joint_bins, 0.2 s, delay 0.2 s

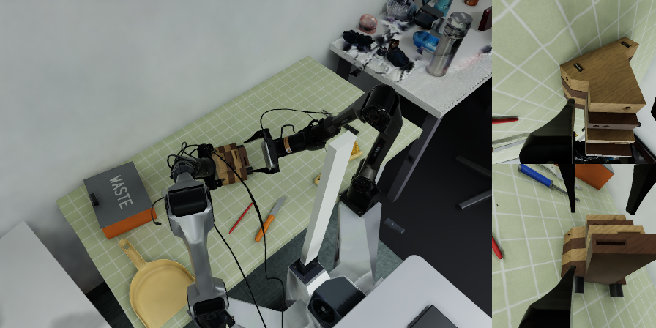R joints 23 88 -25 -35 -30 -21, 302 -100 110, 62 56 -54, 77 -31 56, 89. L joints -28 107 -63 -64 32 -34, 349 9 101, 23 -65 -72, 77 -32 54, 87. Camera -321 443 1147, 47 -39 -79, -64 -77 0

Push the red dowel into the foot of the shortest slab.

128 130 127 130 127 126 228 127 119 140 153 114 129 220
